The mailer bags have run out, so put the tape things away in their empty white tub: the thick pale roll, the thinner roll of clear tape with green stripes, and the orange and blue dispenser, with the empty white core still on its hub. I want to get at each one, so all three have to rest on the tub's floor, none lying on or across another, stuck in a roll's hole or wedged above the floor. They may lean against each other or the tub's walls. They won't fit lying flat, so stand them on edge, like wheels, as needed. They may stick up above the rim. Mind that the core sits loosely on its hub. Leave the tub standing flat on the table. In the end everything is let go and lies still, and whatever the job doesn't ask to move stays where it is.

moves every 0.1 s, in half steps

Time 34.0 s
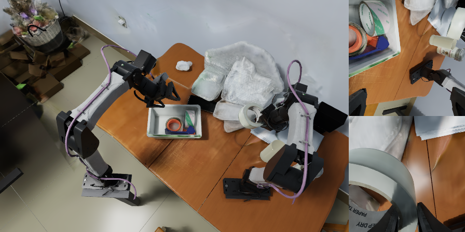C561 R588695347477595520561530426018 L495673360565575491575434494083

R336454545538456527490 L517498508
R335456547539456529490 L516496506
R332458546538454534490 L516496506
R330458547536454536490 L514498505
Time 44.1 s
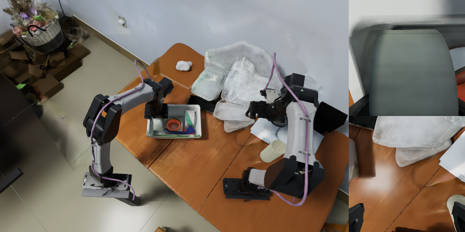C561 R584683347481594528598521494089 L478720367496600499600504498057

hold
L493484489495500503500
L484466479490500509500
L484434477488500509500
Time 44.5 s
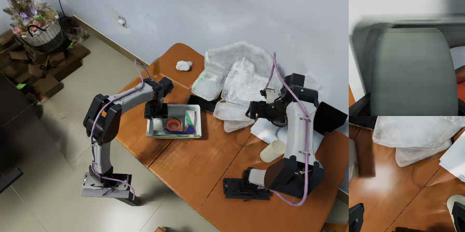C561 R584683347481594528598521494089 L478718367495600497600505498057

L482406478490500509500
L488392485493500506519
L488386487497500503519
L497398497502500499523
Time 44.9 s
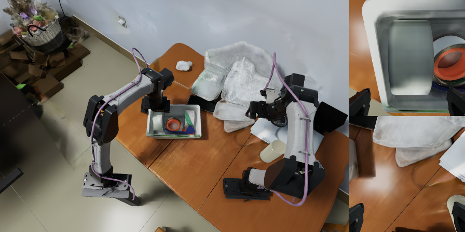C561 R584683347481594528598521495089 L478704367494600496600506498079

L503412505505500497514
L501442502503500497508
L497466497
L494484491
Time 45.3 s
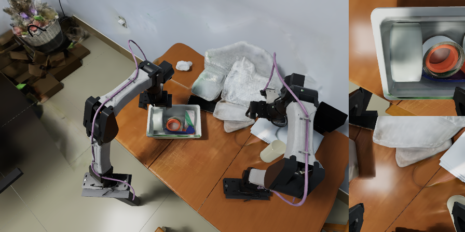C561 R584683347481594528598521495089 L479697369496600498600504498089

L494488493
L497488495
L497488497
L499488498
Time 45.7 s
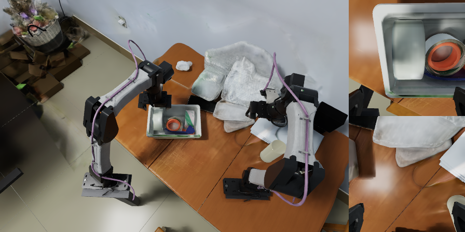C561 R584683347481594528598521495089 L478697368495600497600505498089

L500488500
L502488501
L502492499
L500494500
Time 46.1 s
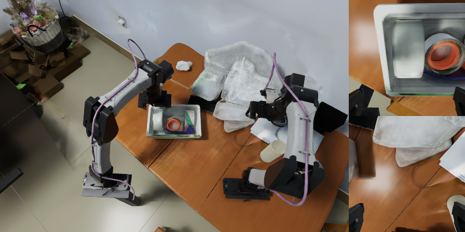C561 R584683347481594528598521495089 L478696368495600497600505498089

hold
hold
hold
hold
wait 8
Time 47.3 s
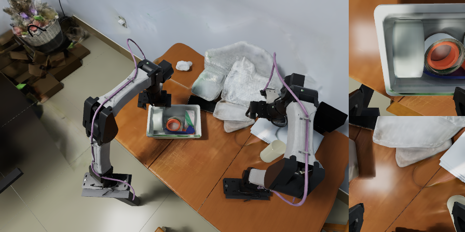C561 R584683347481594528598521495089 L478695368496600498600504498089

hold
hold
hold
hold
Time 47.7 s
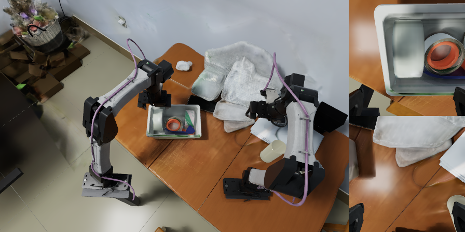C561 R584683347481594528598521495089 L478695368496600498600504498089

done
